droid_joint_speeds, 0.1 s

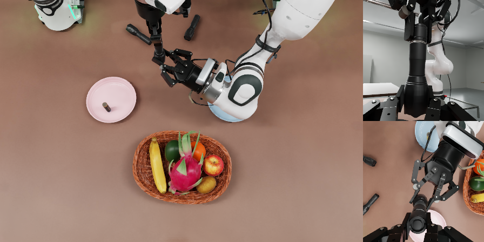R joints 35 7 18 -97 -3 104 -42, 364 -49 366, 2 1 -100, 99 12 2, 27. L joints -23 42 -13 -107 -99 85 146, 362 -52 272, -44 -84 32, -89 46 0, 37. Camera 856 33 1050, -33 -2 -94, 0 100 -2

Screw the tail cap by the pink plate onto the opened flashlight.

[0.03, 0.01, -0.03, 0.01, 0.01, -0.01, 0.63, 1.00, 0.00, 0.00, 0.00, 0.00, 0.00, 0.00, 0.00, 1.00]
